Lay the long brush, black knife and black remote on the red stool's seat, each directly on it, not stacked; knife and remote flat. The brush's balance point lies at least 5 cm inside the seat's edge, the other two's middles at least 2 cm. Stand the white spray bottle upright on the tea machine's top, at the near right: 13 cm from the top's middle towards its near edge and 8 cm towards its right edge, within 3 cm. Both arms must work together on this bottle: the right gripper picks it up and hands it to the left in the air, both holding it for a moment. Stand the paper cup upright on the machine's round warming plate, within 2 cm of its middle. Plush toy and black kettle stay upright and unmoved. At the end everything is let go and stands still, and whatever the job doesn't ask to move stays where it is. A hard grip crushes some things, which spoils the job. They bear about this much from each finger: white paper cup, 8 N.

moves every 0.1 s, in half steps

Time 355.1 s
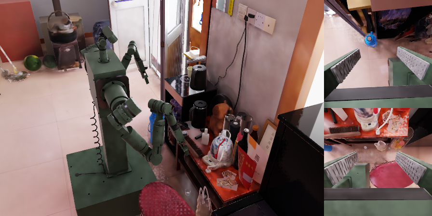C534 R527780560531594515538502407087e484769535 L461782767526596510536500407087e408765751

R504498502e503500499
R518494509500504496500e507496499
R535488521500510489500e510494496
R549482528502514486500e516490493
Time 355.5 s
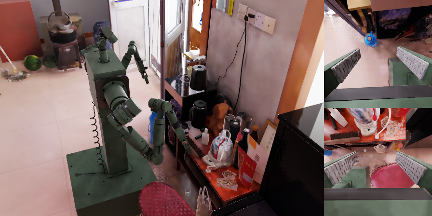C534 R531779563535593514534501406087e485769535 L461782767526596510536500407086e408765751

R563478536503516482500e523486492
R572474546503516477500e527484492
R580468554502518473500e532480491
R586464561504518469500e535476488
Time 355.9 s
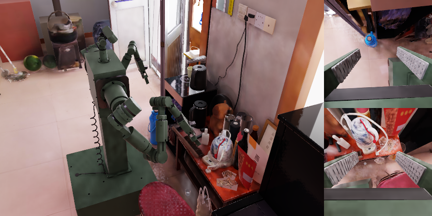C534 R549772575556582510519499402087e492764533 L461782767526596510536500407086e408765751

R587462568505516465500e533474488
R584460575509512463500e533474488
R580460584510508459500e532472485
R572466589510504459500e534470486
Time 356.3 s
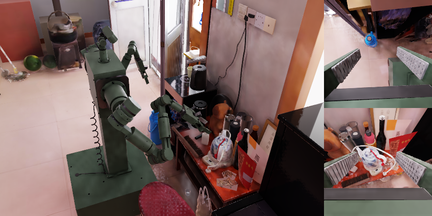C534 R565764591576564509511502401087e498759530 L461782767526596510536500407086e408765751

R560474598512496460500e532470485
R547482601511490461500e529470486
R532498602510484465500e529470488
R518514600508478469500e528470485
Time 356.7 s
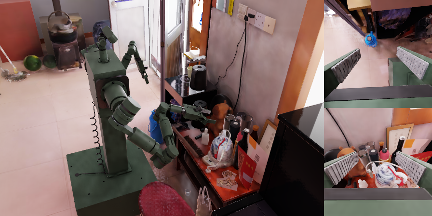C534 R576760615590537521520508402087e505753527 L461782767526596510536500407086e408765751

R503534594504474474500e525472486
R491556587501470481500e522474487
R483576573498468488500e519474486
R476590555496470494500e516478487
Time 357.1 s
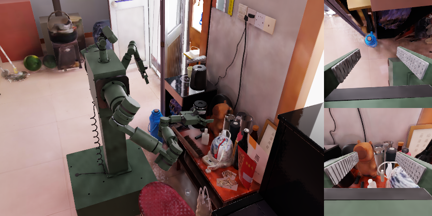C534 R573775636586523546546506411087e510746523 L461782767526596510536500407086e408765751

R472600538493472497500e513480488
R469604522491472501500e512482487
R472600506490476504500e510484487
R476592495489482506500e508486490
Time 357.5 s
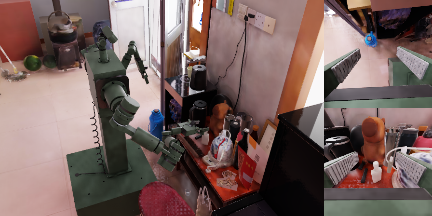C534 R567795640576527559561502421087e512743521 L461782767526596510536500407086e408765751

R480576490491486505500e507490494
R485556490492490503500e504494495
R492532493495496502500e503496499
R499510497e502498501
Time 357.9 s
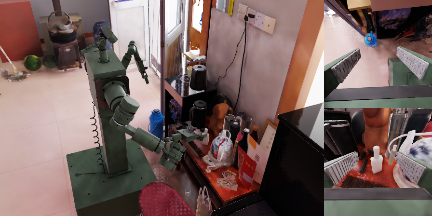C534 R564808638570533563567500426087e513741520 L461782767526596510536500407086e408765751

hold
hold
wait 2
R507502509500500500460
R514506514500500500460
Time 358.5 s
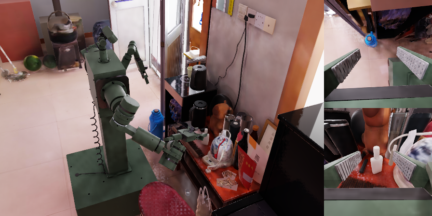C534 R565809639570533563567500426066e513741521 L461782767526596510536500407086e408765751

R516508515500500500471
R515508517500500500491
R515506517500498500507e492512510
R517506516e491514507
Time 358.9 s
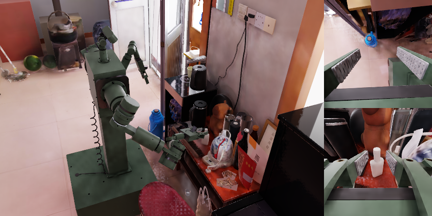C534 R568810643570533563567500426045e513742524 L461782767526596510536500407086e408765751

R516510513
R515508517
R515508517
R515508517
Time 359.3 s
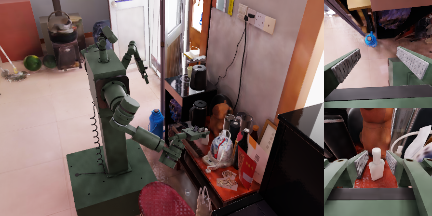C534 R572813646570534563567500426045e513744527 L461782767526596510536500407086e408765751

R512504513500500500460
R508502507500500500460
R503502503500500500468e492510499
R500500500500500500483e493510497
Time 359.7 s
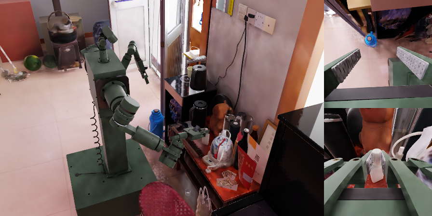C534 R574813648570533563567500426018e512744529 L461782767526596510536500407086e408765751

R498502499500500500483
R500500500500500500484
hold
hold
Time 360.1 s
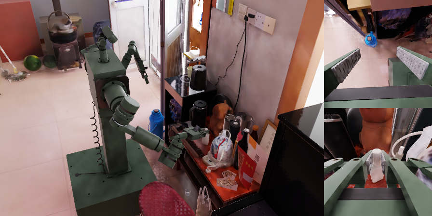C534 R574813648570533563567500426018e513744528 L461782767526596510536500407086e408765751

R500472500
R500444500
R496420505
R485404509
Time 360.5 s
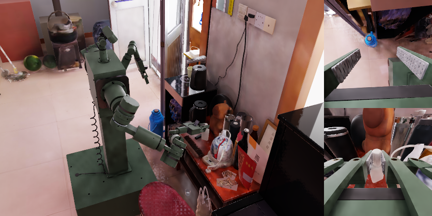C534 R572799649570534563567499426018e515740526 L461782767526596510536500407086e408765751

R458418528502498501490e502494494
R435438543500496500490e492514514
R428448551500494500490
R430446556
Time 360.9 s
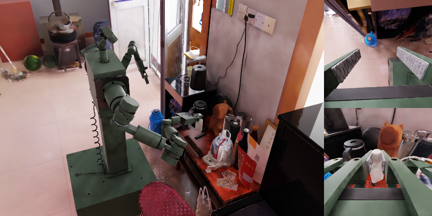C534 R559785657568534565569499428018e515740530 L461782767526596510536500407086e408765751

R433444559502494501490
R433444564502492501490e490514550
R443444565e484518560
R444448570501496503490
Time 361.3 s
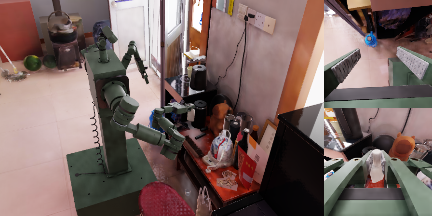C534 R546773671566534567572499430018e514742543 L461782767526596510536500407086e408765751

R448444576502494501490
R456444577500494500490
R461444579e474506574
R467442582503496499490e465512574
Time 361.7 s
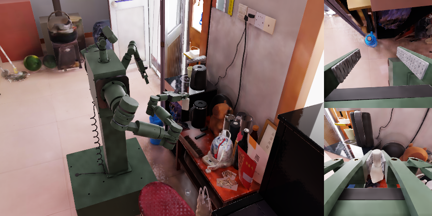C534 R537761688563533570574499433018e511740560 L461782767526596510536500407086e408765751

R470446585502494501490
R478444586500494500490
R484442586e466486573
R489442586500496500490e455492573
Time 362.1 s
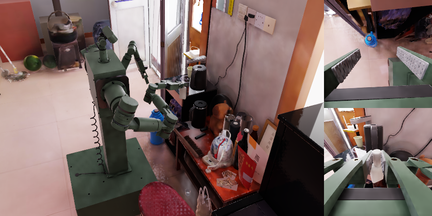C534 R533749707561533572577499436018e505735576 L461782767526596510536500407086e408765751

R491448587501494503490
R498444585502496501490
R502452570501496498490e462476556
R503464555e459492544
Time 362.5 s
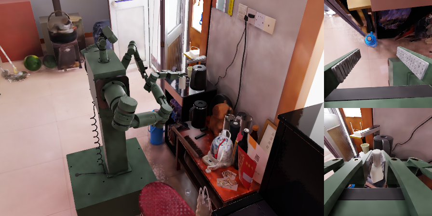C534 R533739723559533574579499438018e498730588 L461782767526596510536500407086e408765751

R500486528
R498494506
hold
hold
L506502496499502497500e499502497
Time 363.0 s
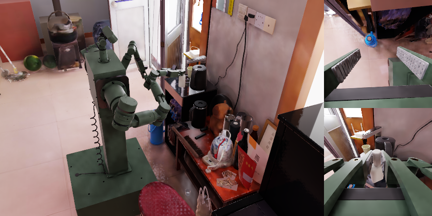C534 R533737726558533574579499438018e496729591 L461782767526596510536500407086e408765751

L523506481496510494500e498506488
L545510464494520489500e499510476
L564510448492526484500e495514464
L577508432490532477500e492518456
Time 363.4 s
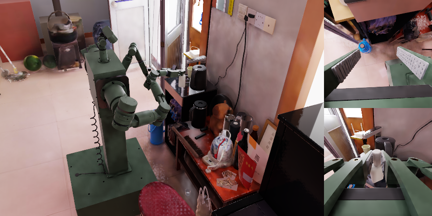C534 R533737726558533574579499438018e496729591 L474784757538592499519491402086e407767745

L587504423490534470500e488520445
L591498418489534468500e488518439
L594488417489534463500e488516435
L594478422493530458500e485514431
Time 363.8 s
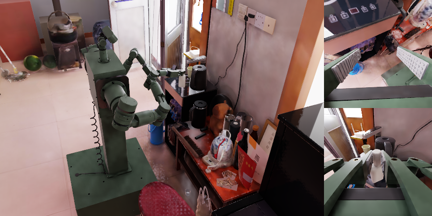C534 R533737726558533574579499438018e496729591 L493782742557580482492484402086e405771733

L589470430496524457500e483512430
L580464442496518457500e483508430
L574460457499512459500e484504433
L563462472500506463500e486500438
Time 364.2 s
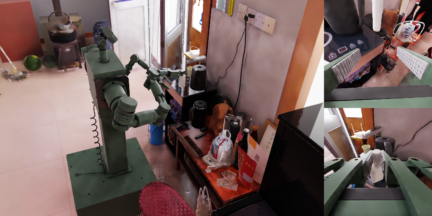C534 R533737726558533574579499438018e496729591 L512773729578556471472490405086e401773718

L552464484501502466500e487498443
L541468495503498471500e485498451
L530476501503496477500e490496461
L518484503502496484500e492496471
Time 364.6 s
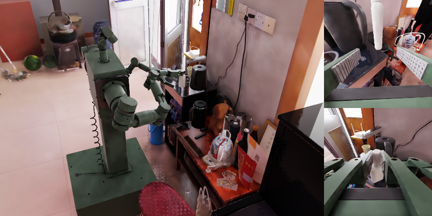C534 R533737726558533574579499438018e496729591 L522766728589537473471499404086e398772707

L510492502501498492500e496498483
Le502498496
hold
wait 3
L515490495
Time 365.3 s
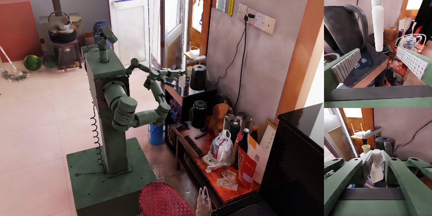C534 R533737726558533574579499438018e496729591 L524764728590534474472500404086e399772705

L530480490
L533476488500500500460
L533476488500500500460e519498523
L528480490500500500468e511502531
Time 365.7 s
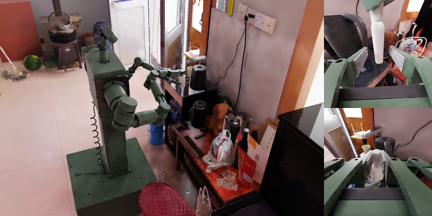C534 R533737726558533574579499438018e496729591 L531759725590534474472500404047e404770707

L522488494502500501488
L515492495500500500461
L508494497500500500460
L503496499500500500471e496504516
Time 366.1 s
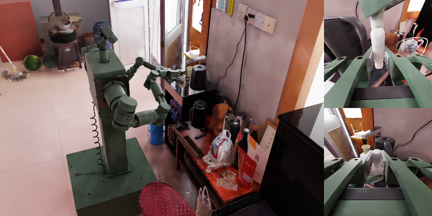C534 R533737726558533574579500438018e496728591 L534758725590535474472500404020e406770709

L501498498500500500480e494506515
L500502500500500500481
L500500500500500500481
hold
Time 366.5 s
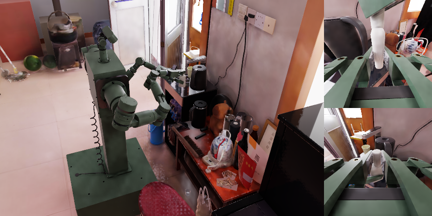C534 R533737726558533574579499438018e496728592 L534758725590535474472500404020e405770711

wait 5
R500500500500500500540
R500500500500500500540
R488488487500500500538
R479476472500500500518e486532492
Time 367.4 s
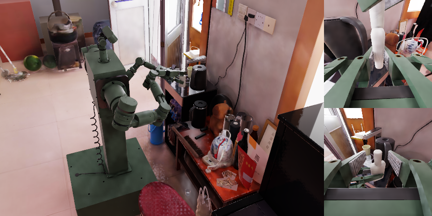C534 R532736725558533574579499438056e496729591 L534758725590535474472500404020e405770711

R471466460500500500505e482538491
R459460453
R466462460
R477472471
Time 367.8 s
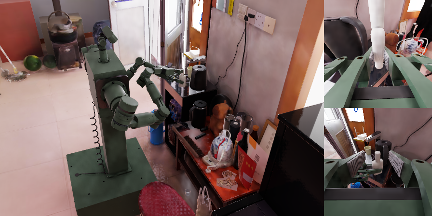C534 R525728716558533574579499438059e494734589 L534758725590535474472500404020e405770711

R488486487e487516501
R496498498e484516502
hold
hold
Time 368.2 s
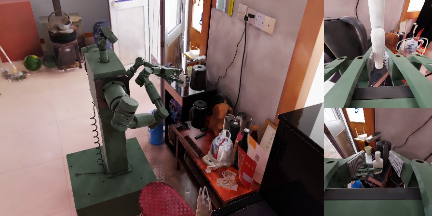C534 R523726714558533574579499439059e493736589 L534758725590535474472500404020e405770711

hold
L500508506
L497516512
L497518514
L497518512
